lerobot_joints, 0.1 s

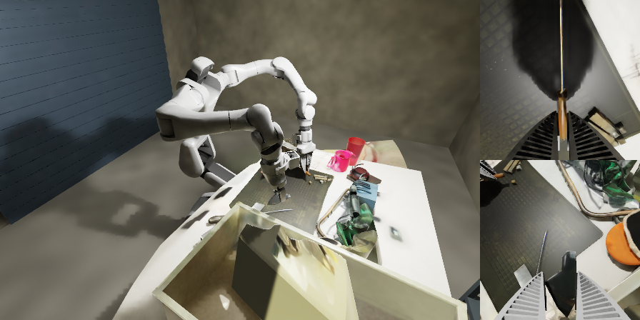R joints 59 -80 -123 -107 54 -71 56, 326 -336 225, 12 31 -94, 67 -73 -16, 44. L joints -35 35 122 -92 63 -52 -14, 402 98 65, 18 -16 -97, 68 74 0, 12. Base. Camera 422 -1083 900, -28 78 -56, 94 33 0
{"right_j1.pos": 59.0, "right_j2.pos": -80.3, "right_j3.pos": -123.0, "right_j4.pos": -107.4, "right_j5.pos": 53.7, "right_j6.pos": -70.6, "right_j7.pos": 55.7, "right_grip.pos": 36, "left_j1.pos": -35.0, "left_j2.pos": 34.6, "left_j3.pos": 121.5, "left_j4.pos": -91.9, "left_j5.pos": 63.5, "left_j6.pos": -52.1, "left_j7.pos": -13.5, "left_grip.pos": 10, "forward.pos": 0.0, "left.pos": 0.0, "turn_left.pos": 0.0}

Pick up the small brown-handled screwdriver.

{"right_j1.pos": 59.0, "right_j2.pos": -80.3, "right_j3.pos": -123.0, "right_j4.pos": -107.4, "right_j5.pos": 53.7, "right_j6.pos": -70.6, "right_j7.pos": 55.7, "right_grip.pos": 31, "left_j1.pos": -37.4, "left_j2.pos": 37.7, "left_j3.pos": 118.0, "left_j4.pos": -95.5, "left_j5.pos": 60.1, "left_j6.pos": -56.3, "left_j7.pos": -17.3, "left_grip.pos": 0, "forward.pos": -0.1, "left.pos": 0.3, "turn_left.pos": 0.0}
